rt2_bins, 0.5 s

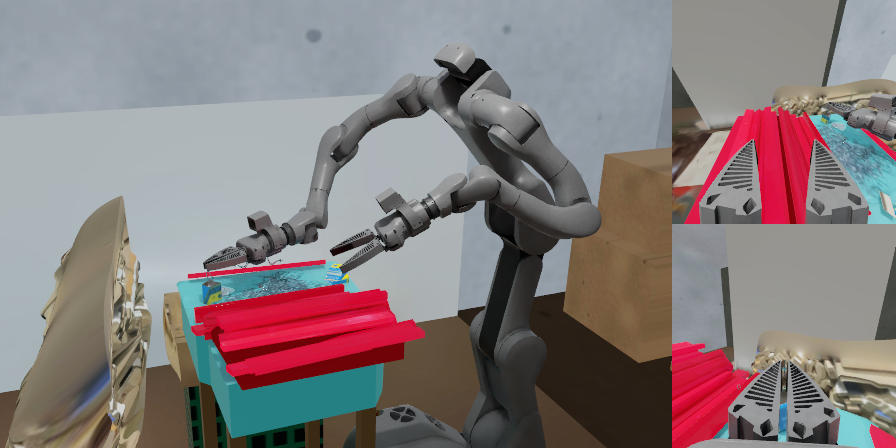R 707 -65 113, 93 35 -9, 35 -94 0, 8. L 432 204 196, 88 -12 -46, -14 -99 -1, 99. Camera 992 1679 865, -33 -88 -34, -94 35 0

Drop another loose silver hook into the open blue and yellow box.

0 128 129 106 128 128 128 255 128 128 128 128 128 128 43
